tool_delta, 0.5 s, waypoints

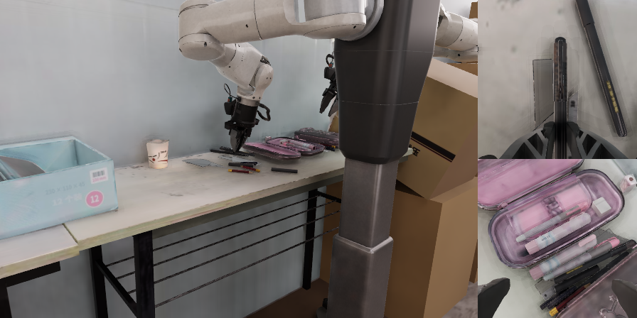R 320 173 1302, -46 89 -7, -14 0 99, 82. L -3 280 1157, -20 97 16, 65 1 76, 8. Camera 315, 0 26 97, 100 -1 0

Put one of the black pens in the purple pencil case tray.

R500500500500500500500 L502510475499500501493
